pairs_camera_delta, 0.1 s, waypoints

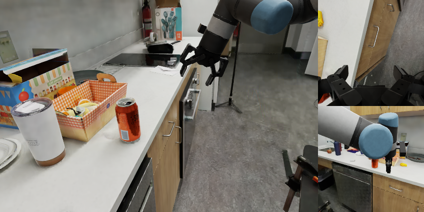R 119 -90 684, -34 79 51, 94 31 15, 85. Camera 381, -5 -88 -47

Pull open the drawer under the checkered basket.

position x=-11 y=+59 z=+90 rotation rx=+0.3 ry=+0.0 rz=+13.0
